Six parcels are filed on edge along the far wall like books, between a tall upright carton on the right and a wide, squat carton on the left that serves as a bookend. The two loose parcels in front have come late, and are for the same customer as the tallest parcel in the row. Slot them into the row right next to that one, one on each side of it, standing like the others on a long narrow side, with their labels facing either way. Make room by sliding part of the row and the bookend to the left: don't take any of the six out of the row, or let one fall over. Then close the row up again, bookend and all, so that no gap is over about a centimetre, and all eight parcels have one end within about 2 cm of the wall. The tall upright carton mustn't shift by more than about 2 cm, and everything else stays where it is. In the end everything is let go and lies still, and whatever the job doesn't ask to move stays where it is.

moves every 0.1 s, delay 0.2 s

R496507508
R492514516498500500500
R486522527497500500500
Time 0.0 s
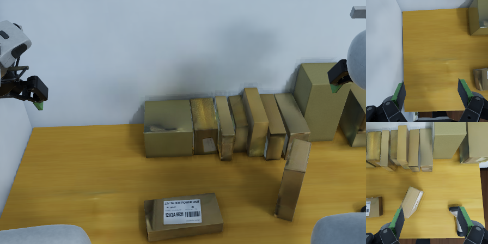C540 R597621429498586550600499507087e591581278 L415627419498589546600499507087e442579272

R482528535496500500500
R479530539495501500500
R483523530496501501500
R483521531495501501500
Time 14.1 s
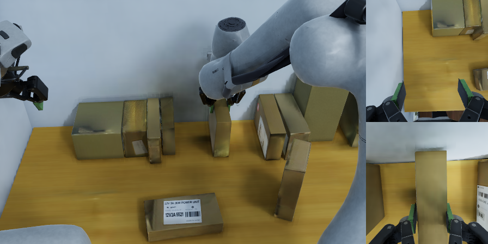C540 R532689498499596526600500505047e571569386 L415627419498589546600499507087e442579272

R501500495
R501499495
R501499496
R500499496
R500499497
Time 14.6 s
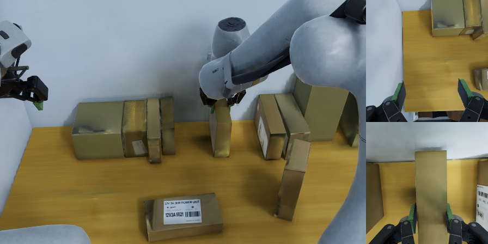C540 R532689497499597526600500505047e571569386 L415627419498589546600499507087e442579272

R499499498
R499499498
R499499499
hold
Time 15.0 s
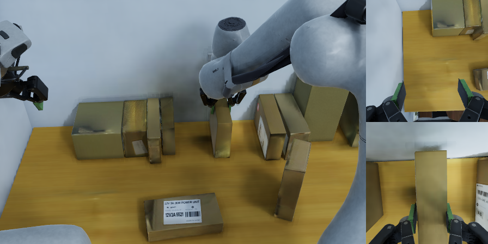C540 R533689497499597525600499505047e571569385 L415627419498589546600499507087e442579272

hold
hold
R499499501
R499499501
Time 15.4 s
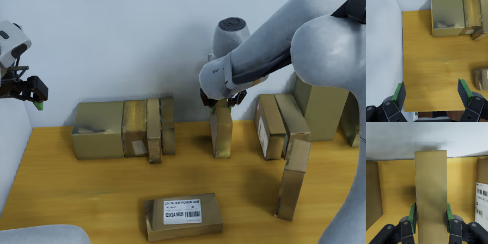C540 R533689496499597525600499505047e572569385 L415627419498589546600499507087e442579272

R499499501
R499499501501500501540
R499499501501500501540
R499499501501500501540
R500500501500500500532
R501503500500500500521
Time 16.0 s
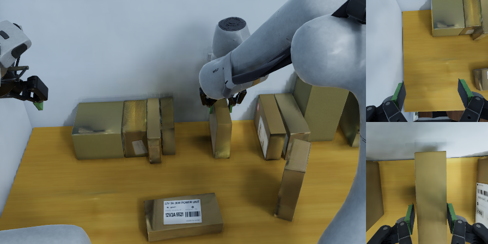C540 R532689496499597525600500505061e572569385 L415627419498589546600499507087e442579272

R501504499500500500509
R501504500
R500503500
R500502501
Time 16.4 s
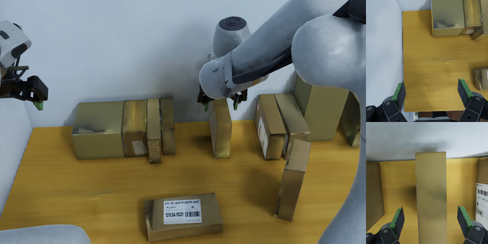C540 R532688496499597526600500505087e572569385 L415627419498589546600499507087e442579272

R500501502
R500501502
R500501502
R500501502
R500491499
R501481497
R503462489498501500500
R506445481496501500500
R517441469489503501500
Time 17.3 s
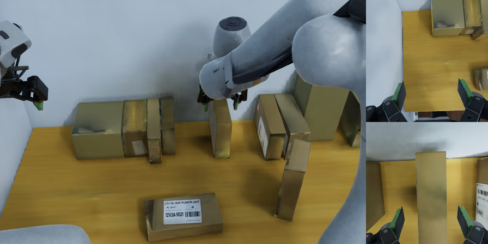C540 R532687496498596526600500505087e572568383 L415627419498589546600499507087e442579272

R526442460483505503500
R534450456479506504500
R538456458478507504500
R535464462478506504500
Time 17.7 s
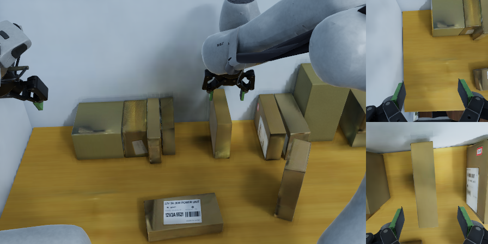C540 R535674490498598518600502501087e575563376 L415627419498589546600499507087e442579272

R531470466479506504500
R523477474483504504500
R524481474483505504500
R526483472482505504500
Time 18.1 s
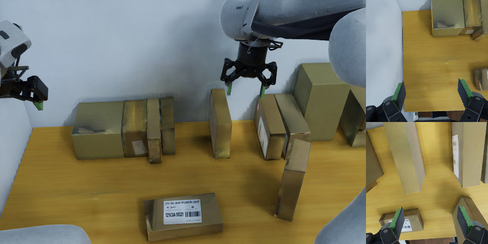C540 R548661476495600494599505491087e580559369 L415627419498589546600499507087e442579272

R523486476485504503500
R526488475484505504500
R527492472482506504500
R522494478485504503500
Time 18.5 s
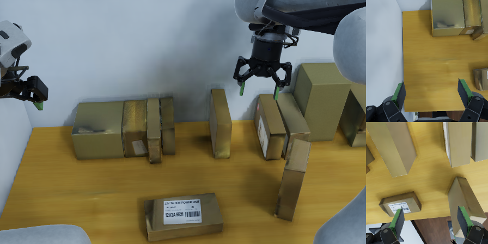C540 R555658468491597479599506485087e582559369 L415627419498589546600499507087e442579272

R525499478484505504500
R526504476482505504500
R522506481484505504500
R524511481483505504500
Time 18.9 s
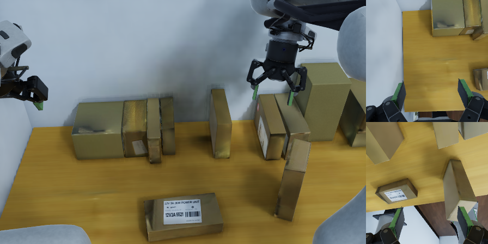C540 R563656459486592463597505477087e584559370 L415627419498589546600499507087e442579272

R525514480482505504500
R522512482484505504500
R522512483485505504500
R520511485486504504500
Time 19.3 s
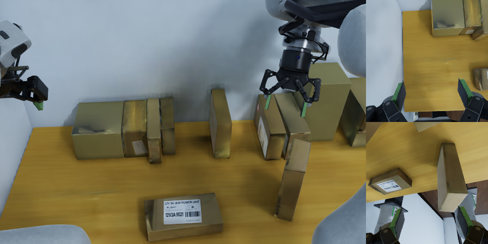C540 R569659451482585451596504472087e586560373 L415627419498589546600499507087e442579272

R518509486487504503500
R516507488488503503500
R512504493491502502500
R510503495492502502500
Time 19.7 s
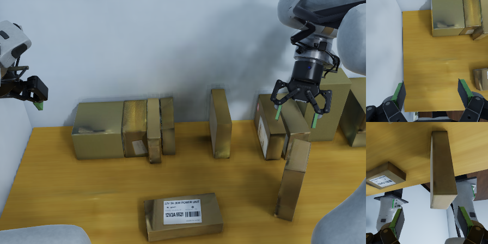C540 R576664445477576440594502466087e588563378 L415627419498589546600499507087e442579272

R509502496493502502500
R509501497494502502500
R509501497494502502500
R509501497494501502500
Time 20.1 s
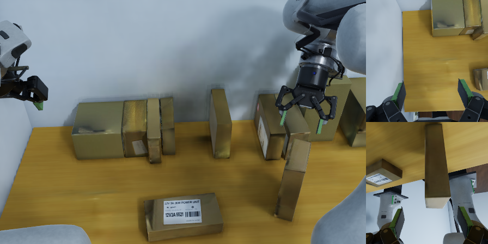C540 R579666442474572436593500463087e589564380 L415627419498589546600499507087e442579272

R509501497494501502500
R508501498495501502500
R506500500496501502500
R505499502497500502500
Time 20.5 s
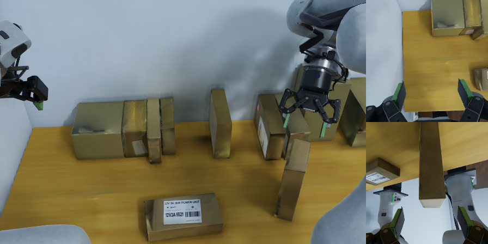C540 R581667440473569433592500462087e589565381 L415627419498589546600499507087e442579272

R504498503497500502500
R503498503
R503498503
R503498503
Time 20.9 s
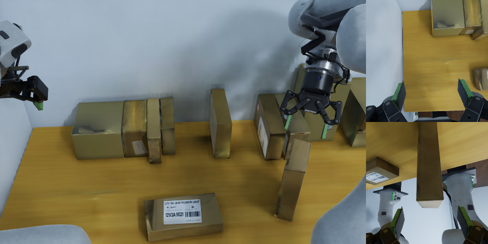C540 R581667439472568432592500462087e590565382 L415627419498589546600499507087e442579272

R503498504
R503499503
R501500502
hold
